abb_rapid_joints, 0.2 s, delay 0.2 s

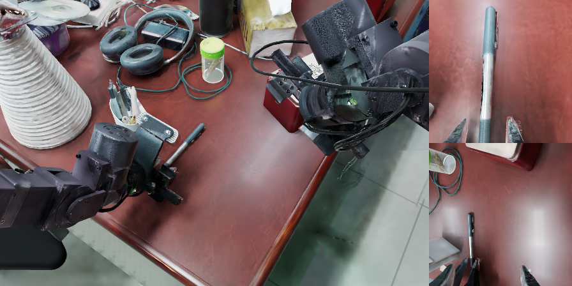R joints 35 82 77 -51 8 75, 315 -108 191, 52 21 -83, -52 -69 -50, 49. L joints -32 92 35 14 -2 6, 325 97 17, 62 -37 -69, -56 -83 -6, 30. Camera -23 -6 597, 57 2 -82, 3 -100 0
T_ROB_R: MoveAbsJ [34.9,82.4,77.3,-51.0,8.2,74.7], vmax, fine, tool0;
T_ROB_R: g_MoveTo 48.6;
T_ROB_L: MoveAbsJ [-32.4,91.9,35.1,14.2,-1.7,5.8], vmax, fine, tool0;
T_ROB_L: g_MoveTo 30.0;

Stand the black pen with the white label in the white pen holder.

T_ROB_R: g_MoveTo 49.5;
T_ROB_L: MoveAbsJ [-32.5,94.3,35.2,17.3,-2.3,5.4], vmax, fine, tool0;
T_ROB_L: g_MoveTo 25.5;
